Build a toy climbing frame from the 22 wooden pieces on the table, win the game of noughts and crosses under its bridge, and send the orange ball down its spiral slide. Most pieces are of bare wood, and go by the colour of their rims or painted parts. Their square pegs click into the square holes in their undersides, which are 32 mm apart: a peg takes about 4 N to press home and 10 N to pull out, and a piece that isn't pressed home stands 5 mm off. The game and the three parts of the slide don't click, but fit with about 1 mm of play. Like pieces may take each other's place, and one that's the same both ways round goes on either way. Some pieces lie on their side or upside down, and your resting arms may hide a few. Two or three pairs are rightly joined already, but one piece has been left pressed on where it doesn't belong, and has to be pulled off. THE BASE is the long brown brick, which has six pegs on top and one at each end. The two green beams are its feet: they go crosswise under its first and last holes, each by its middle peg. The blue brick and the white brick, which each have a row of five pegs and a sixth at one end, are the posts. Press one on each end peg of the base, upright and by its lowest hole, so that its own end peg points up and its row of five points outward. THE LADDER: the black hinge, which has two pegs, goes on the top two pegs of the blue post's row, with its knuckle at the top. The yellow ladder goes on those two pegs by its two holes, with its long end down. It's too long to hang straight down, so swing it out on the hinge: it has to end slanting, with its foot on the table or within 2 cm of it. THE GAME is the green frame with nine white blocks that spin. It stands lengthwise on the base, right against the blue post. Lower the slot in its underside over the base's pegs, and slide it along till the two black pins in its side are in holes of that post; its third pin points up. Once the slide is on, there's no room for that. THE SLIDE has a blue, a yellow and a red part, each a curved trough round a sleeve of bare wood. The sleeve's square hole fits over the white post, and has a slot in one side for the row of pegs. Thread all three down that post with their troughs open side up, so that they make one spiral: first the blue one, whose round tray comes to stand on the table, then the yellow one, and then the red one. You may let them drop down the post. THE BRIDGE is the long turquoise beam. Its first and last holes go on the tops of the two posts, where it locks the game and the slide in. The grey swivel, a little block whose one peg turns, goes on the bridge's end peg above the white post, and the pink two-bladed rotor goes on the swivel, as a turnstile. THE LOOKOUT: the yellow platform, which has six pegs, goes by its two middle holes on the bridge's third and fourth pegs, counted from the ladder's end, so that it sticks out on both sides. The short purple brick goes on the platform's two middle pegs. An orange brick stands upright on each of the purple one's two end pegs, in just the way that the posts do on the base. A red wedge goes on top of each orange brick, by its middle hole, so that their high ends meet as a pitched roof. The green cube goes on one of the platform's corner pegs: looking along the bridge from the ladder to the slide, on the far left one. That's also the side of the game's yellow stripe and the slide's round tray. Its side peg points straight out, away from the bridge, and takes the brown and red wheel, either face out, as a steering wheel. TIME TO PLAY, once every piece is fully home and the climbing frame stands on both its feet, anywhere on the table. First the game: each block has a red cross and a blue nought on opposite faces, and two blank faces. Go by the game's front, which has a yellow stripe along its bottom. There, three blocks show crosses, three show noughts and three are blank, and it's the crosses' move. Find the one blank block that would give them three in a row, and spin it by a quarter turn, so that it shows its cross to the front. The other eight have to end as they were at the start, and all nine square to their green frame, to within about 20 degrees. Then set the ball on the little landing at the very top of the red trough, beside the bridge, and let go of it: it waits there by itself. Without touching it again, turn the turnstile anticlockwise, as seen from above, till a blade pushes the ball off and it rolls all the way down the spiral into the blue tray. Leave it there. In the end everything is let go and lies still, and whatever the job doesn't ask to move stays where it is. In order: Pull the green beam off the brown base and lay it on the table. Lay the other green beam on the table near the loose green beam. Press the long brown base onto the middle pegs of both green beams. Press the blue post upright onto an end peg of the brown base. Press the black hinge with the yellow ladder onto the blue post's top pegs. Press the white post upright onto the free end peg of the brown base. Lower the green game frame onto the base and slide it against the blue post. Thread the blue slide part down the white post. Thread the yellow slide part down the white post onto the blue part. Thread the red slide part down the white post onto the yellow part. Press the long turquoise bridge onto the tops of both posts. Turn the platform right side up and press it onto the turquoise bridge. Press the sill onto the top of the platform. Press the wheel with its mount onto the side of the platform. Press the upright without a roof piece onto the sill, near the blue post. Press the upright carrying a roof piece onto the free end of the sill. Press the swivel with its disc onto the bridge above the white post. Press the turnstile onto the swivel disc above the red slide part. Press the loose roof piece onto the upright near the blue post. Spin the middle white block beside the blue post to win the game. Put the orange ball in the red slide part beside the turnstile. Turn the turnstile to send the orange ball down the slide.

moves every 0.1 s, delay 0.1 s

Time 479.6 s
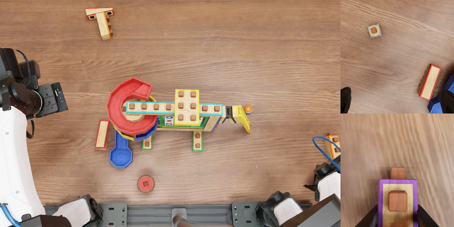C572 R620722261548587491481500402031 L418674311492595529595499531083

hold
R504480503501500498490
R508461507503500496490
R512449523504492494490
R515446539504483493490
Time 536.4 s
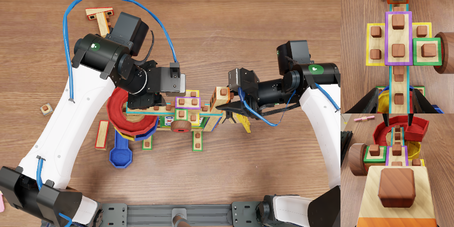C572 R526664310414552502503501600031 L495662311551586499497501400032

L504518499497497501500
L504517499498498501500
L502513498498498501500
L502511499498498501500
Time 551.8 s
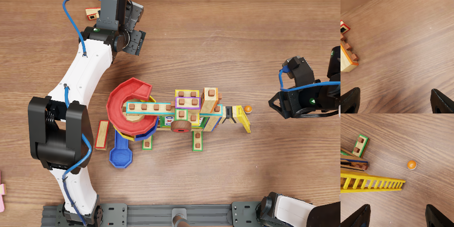C572 R570674315469592526590519538053 L467692374512580558594510467066

R534501497496527491500 L458537520503470497500
R535500496497527491500 L458534518504470497500
R534499495497528491500 L459532516505470497500
R533499494497527491500 L460531513505471497500
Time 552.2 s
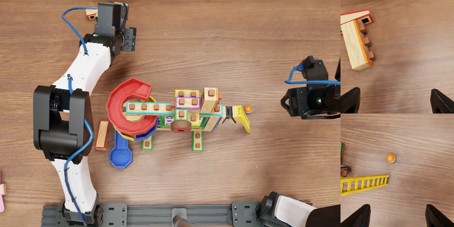C572 R579675314483594528598513514053 L457701381500576565600505493066

R525499495498520493500 L467524508503478498500
R524498496499519494500 L469522506503479498500
R522497497500517494500 L472518507504481498500
R521496497500517494500 L473519507504481499500
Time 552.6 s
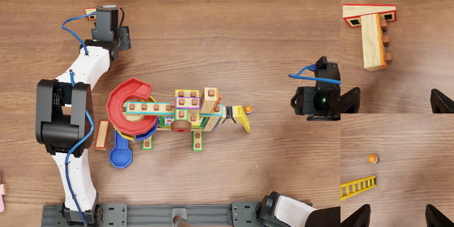C572 R585675313494596528600508494053 L451706385491573568599500513066

R516497497500513495500 L476518503502485500500
R515497497500512495500 L479517504501489501500
R515496497500510496500 L482514506501492502500
R515496497501510496500 L484514508501493502500
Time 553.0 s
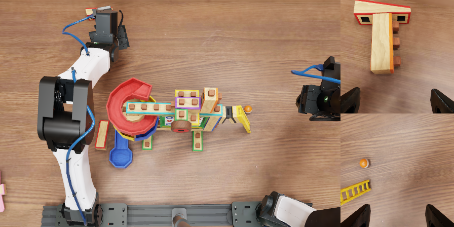C572 R589675313500596528598505483053 L448710386486572568597497522066

R515496497501510496500 L486512509501494502500
R514495498501510495500 L486507512502495502500
R514496497501510495500 L486503515503495502500
R512496498501508496500 L487499514504495503500
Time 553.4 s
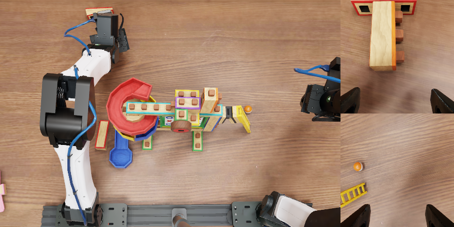C572 R591675312504596528597503476053 L447715386486573567597497524066

R509496498500506497500 L488498512503496503500
R507497498500504497500 L488498509503496503500
R507497498500503497500 L488497509503496503500
R506497499500502498500 L488498508503496502500
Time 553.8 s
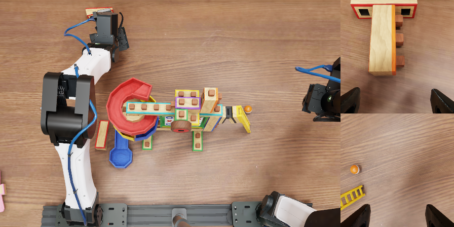C572 R592675312506596528596502471053 L447715388486573567597497524066

R506497499501502498500 L488498508502496502500
R505497499 L489499506502496502500
R503497500 L493499504501497502500
R502497500 L497499502
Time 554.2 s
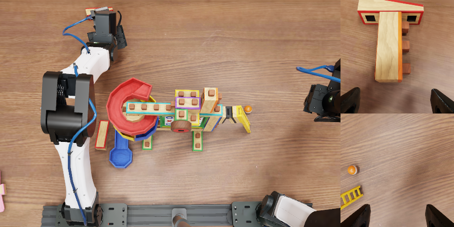C572 R593675312508596527595501470053 L444714389483571568596498527066

R501498501
R501498501
hold
L501501499
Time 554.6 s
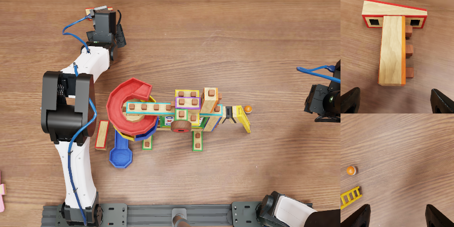C572 R594674312509596528595500469053 L444714390481570568596499528066

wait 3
L499508506
L497514511
L497515510
L496513509
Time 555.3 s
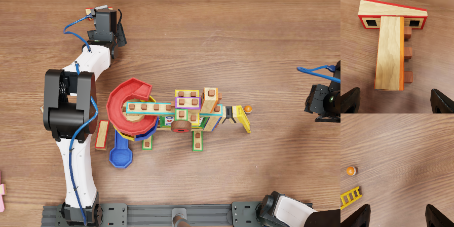C572 R594674312509596528595500469053 L444717392481571568596499528066

L496507511
L496505511
L497504507
L498505506
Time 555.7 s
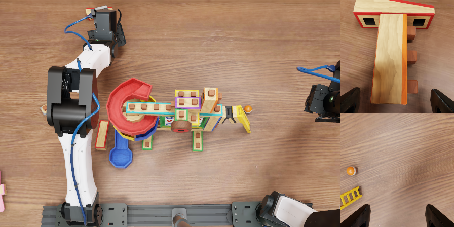C572 R594674312509596528595500469053 L442720395480571567596499529066

L499504507
L499505507
L499506507
L498506507
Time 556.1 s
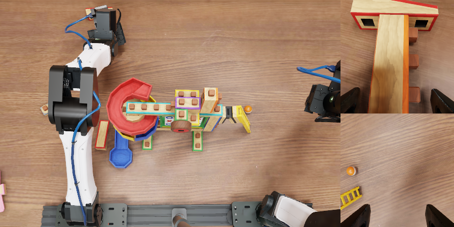C572 R594674312509596528595500469053 L442722396480571567596499530066

L499504505
L500502503
hold
L501499502
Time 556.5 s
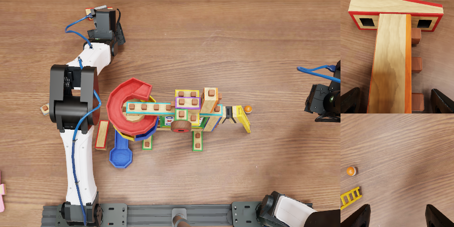C572 R594674312509596528595500469053 L441723397480571567595499530066

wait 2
L500500501501502500460
L500500501501502500460
L500501500500501500460
L500501499500500500460
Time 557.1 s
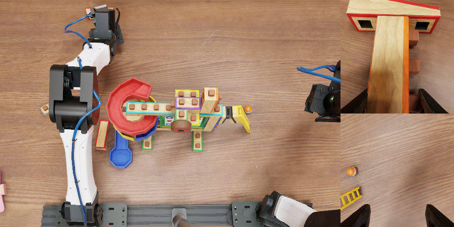C572 R594674312509596528595500469053 L441723398481571568596498528043

L500501499500500500460
L499501499500500500460
hold
hold
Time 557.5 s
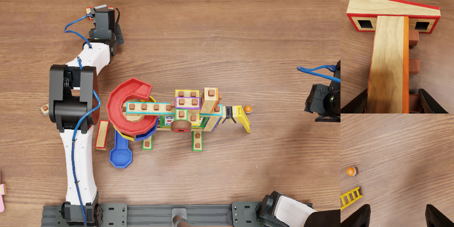C572 R594674312509596528595500469053 L441723398482571568596498528043

L500502498
L500502498
L500502498
hold
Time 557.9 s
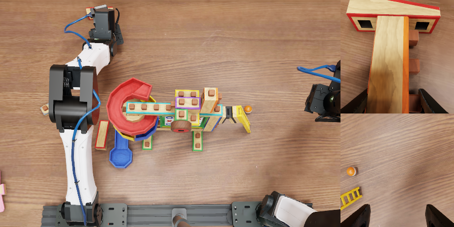C572 R594674312509596528595500469053 L441723398482570569596498528043

hold
L501481499
L501461499501500500490
L518450496499508502490
L534442495498515503490
L543439496499521503490
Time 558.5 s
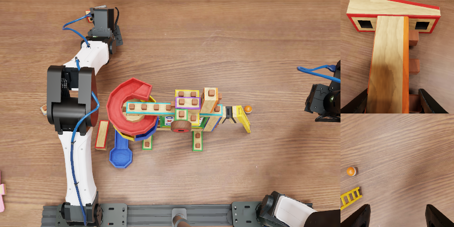C572 R594674312509596528595500469053 L441721394482575563597501526043

L551435498501526502490
L540440505505520501490
L536438502505520501490
L536439495503521501490
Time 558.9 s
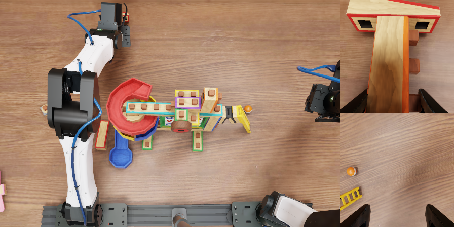C572 R594674312509596528595500469053 L453715390493581559600505505043

L540437490502524501490
L545433490504526500490
L537438496506520499490
L536441494506520499490
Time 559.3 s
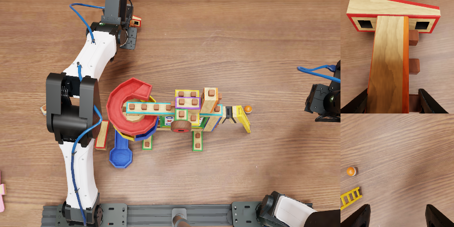C572 R594674312509596528595500469053 L460709384501585552599506487043

L536444488504522499490
L531449490505518499490
L535445490506521498490
L538444486505523498490
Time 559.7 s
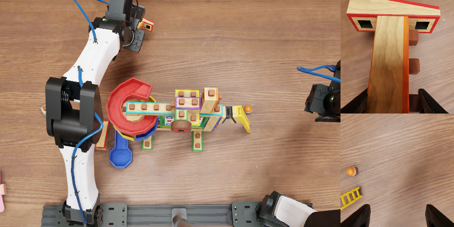C572 R594674312509596528595500469053 L469703378511588546594506467043

L532448490506519497490
L536449489507521496490
L538452484506523496490
L543463481504526495490
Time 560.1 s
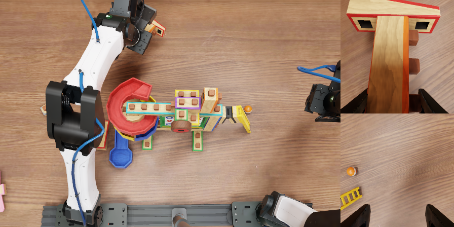C572 R594674312509596528595500469053 L476698373519590540587504450043

L548473483503528494490
L537474489504521494490
L538477491504522494490
L540483490503523493490
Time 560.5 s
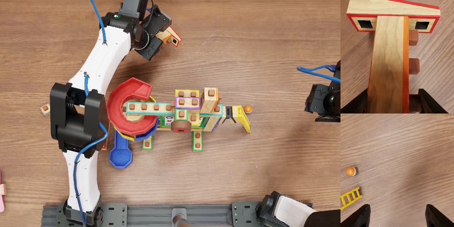C572 R594674312509596528595500469053 L486697367530590532574500432043

L548490490504527492490
L553500489503529491490
L553507488502529491490
L553507489503529490490
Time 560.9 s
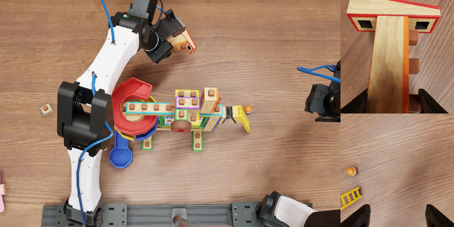C572 R594674312509596528595500469053 L497698364541588525556498417043

L552506489504529488490
L552506488505528487490
L541499491505522489490
L540500489504521489490
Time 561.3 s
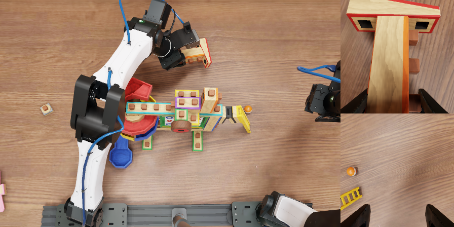C572 R594674312509596528595500469053 L509706361552584513533494406043

L543501489505522487490
L537498492505519488490
L539503487504520488490
L540503486504521487490
